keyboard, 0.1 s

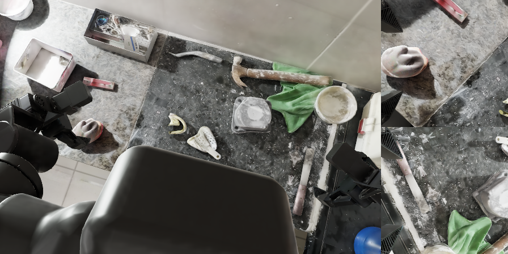R 353 842 57, -14 96 24, 65 -10 75, 97. L -311 899 192, 17 98 8, 46 0 -89, 88. Camera 977, 0 98 21, 100 0 0

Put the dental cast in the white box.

R> d1 z2
